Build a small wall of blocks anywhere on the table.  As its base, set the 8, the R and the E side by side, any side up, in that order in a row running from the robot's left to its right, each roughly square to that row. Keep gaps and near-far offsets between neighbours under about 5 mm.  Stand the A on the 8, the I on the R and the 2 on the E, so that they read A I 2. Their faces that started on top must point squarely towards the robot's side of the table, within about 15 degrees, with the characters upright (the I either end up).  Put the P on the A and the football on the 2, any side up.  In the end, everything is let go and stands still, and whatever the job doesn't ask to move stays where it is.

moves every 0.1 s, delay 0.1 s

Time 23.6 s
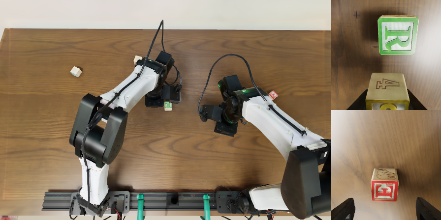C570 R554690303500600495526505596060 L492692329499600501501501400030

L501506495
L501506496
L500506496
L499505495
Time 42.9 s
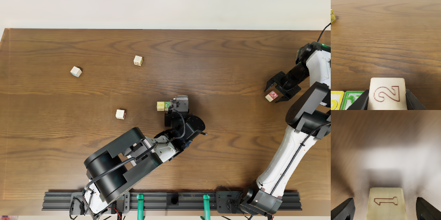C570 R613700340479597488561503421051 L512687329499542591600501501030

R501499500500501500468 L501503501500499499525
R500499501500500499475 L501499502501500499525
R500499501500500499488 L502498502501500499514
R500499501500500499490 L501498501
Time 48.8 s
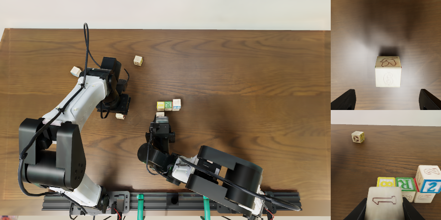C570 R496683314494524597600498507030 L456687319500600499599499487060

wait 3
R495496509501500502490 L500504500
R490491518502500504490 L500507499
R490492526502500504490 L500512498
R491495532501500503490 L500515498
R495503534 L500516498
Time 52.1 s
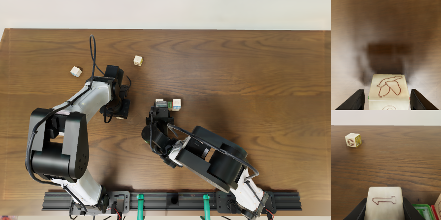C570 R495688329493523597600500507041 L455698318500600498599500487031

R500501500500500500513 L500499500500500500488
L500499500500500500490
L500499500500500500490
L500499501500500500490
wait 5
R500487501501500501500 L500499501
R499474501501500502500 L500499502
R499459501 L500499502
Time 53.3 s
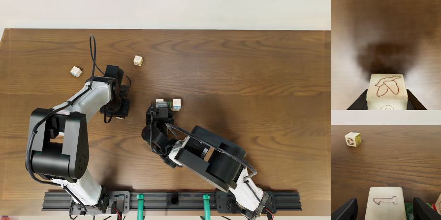C570 R495689329494525597600498507054 L455698318500600498599500487030

R498443501503500505500 L500499502
R503442497502497506500 L502483510504501499490
R510452493499495505500 L504467518508502499490
R523466483494491502500 L518455520508513499490
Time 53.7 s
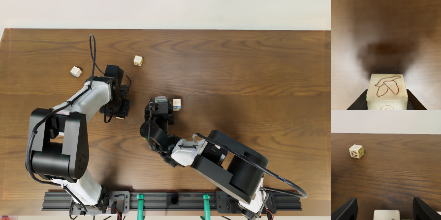C570 R495674329491524597600501509054 L456696319500600498599500487030

R532477475489487500500 L531448518508524499490
R535483471487484500500 L544454515506536500490
R533485470487482502500 L549464513504543500490
R532492468486480501500 L550469513503547500490
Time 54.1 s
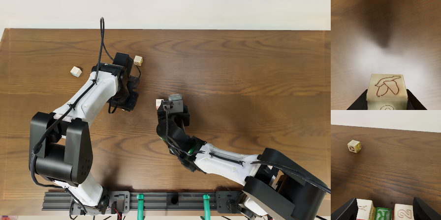C570 R508668322482538591598499520054 L468683323501600501591500459030

R531498465485479498500 L549475512502548501490
R530501464485478497500 L549479511502549501490
R529501463485477496500 L549480511502550501490
R525503466487479497500 L548483511502549501490
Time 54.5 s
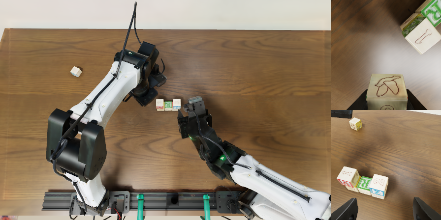C570 R522667312471555578594500535054 L486675326501600501562500422030

R518504468489480497500 L547487510501549501490
R510508474491483497500 L541494507501544501490
R505509480493486498500 L535499506501540501490
R501508486496490499500 L524505503500530501490
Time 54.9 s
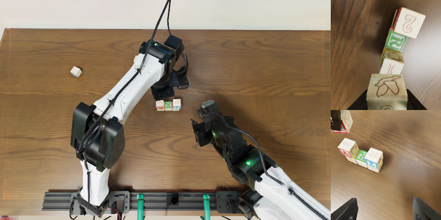C570 R528667306463564568588501547054 L500672328501600501522501402030

R499505489498493500500 L517511502500523501490
R499504491499495500500 L508515500499514501490
R501505492 L503516499499509501490
R502505493 L502512500500506500490
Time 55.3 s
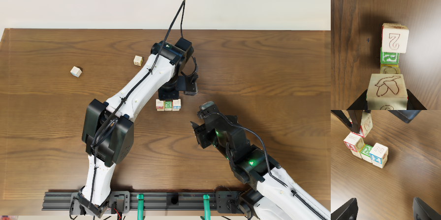C570 R528667305460564565586501551054 L504675328500600500507500400030

R502505493 L500510497499504501490
R502505494 L499509496498503501490
R502505496 L499508496499503501490
R501503498 L499508496499503501490
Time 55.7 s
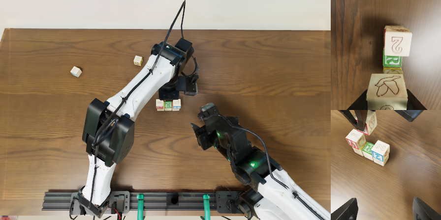C570 R528668303459565564585502553054 L504676329500600500505500400030

L499507496498503501490
L500503498
L501502498
L501502499
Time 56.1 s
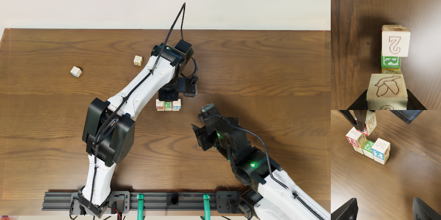C570 R528668303459565564585502553054 L504677328500600500502500400030

L500502499
hold
hold
hold
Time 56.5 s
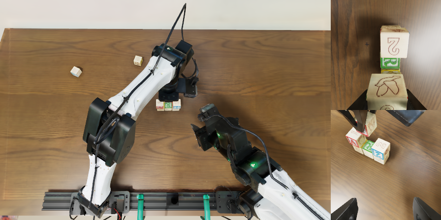C570 R528668303459565564585502553054 L504678328499600499502499400030

hold
L500501498
L501501497
L501506497
L502510497
L502514499
L501515499
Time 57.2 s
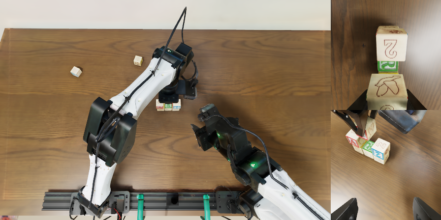C570 R528668303459565564585502553054 L504681327499600498501498400030

L501516500
L500516499
L501515499
L500514499
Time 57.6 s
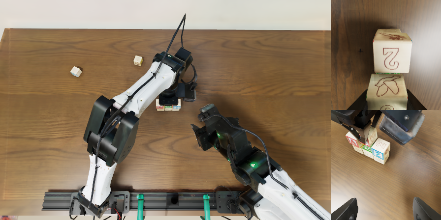C570 R528668303459565564585502553054 L504687327499600499501499400030

L501511500
L501509499
L501506500
L501504500
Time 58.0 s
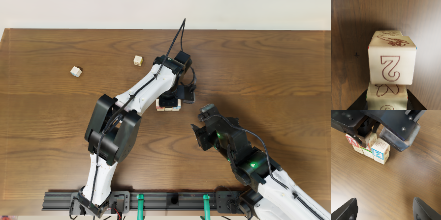C570 R528668303459565564585502553054 L504690327499600498501498400030

L501502500
L501502500
L501501500
L502501501
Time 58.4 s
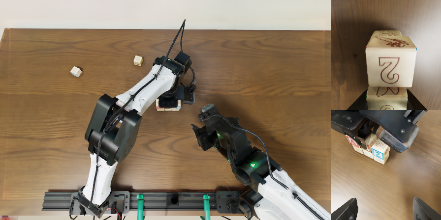C570 R528668303459565564585502553054 L504690327499600499501499400030

hold
hold
hold
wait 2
L500500500500499500526
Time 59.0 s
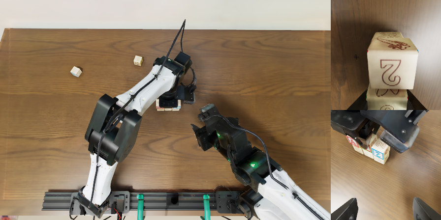C570 R528668303459565564585502553054 L504690327499600499501499400030

L500500500500500501526
L500500500500500500516
hold
hold
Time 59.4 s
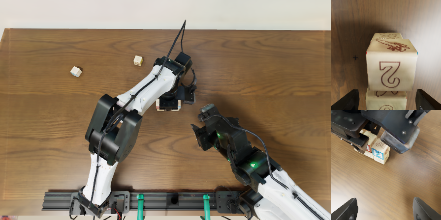C570 R528668303459565564585502553054 L504690327499600499502499400054

hold
L503481506503500498500
L506463511506500496500
L497452515507497495500
L486446518507494494500
L459453519505487492500
L436459525505480489500
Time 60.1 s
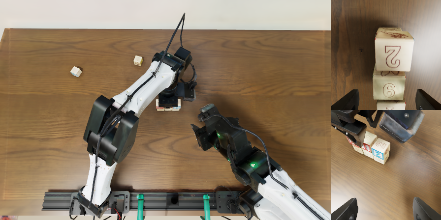C570 R528668303459565564585502553054 L501683329501600499506499400054

L420466528505475488507
L418475527505475488507
L423487527505476487500
L425495525504477487500
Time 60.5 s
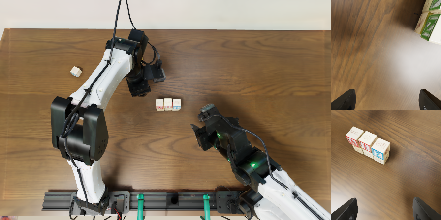C570 R528668303459565564585502553054 L472678340511599504537500407060

L425489530507477487500
L425483536511478488500
L425486538512478489500
L424490539513478489500
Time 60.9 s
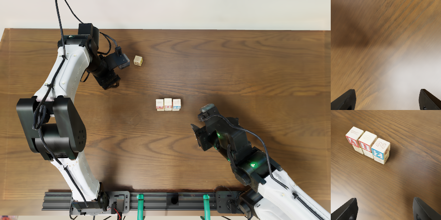C570 R528668303459565564585502553054 L448677348518597514559501420060

L424498535511477490500
L424502532510476490500
L429504530510477491500
L434506528510478491500
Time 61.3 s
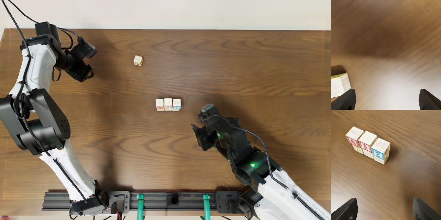C570 R528668303459565564585502553054 L418680360520593531581502441060

L450508522508483493500
L464510517506487494500
L482510511504493496500
L492508508504497498500
